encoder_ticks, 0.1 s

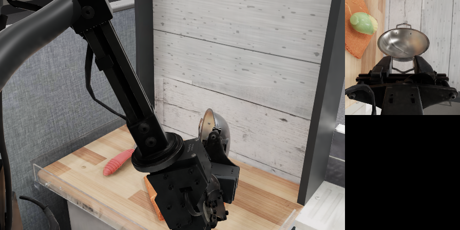R joints -42 10 59 109 72 -67, 277 -59 109, 88 41 -24, 24 5 97, 36. Camera -112 -297 403, 70 55 -45, 62 -78 0
1569,2162,2717,3293,2866,1284,36

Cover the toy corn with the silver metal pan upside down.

1558,2159,2718,3262,2908,1084,21
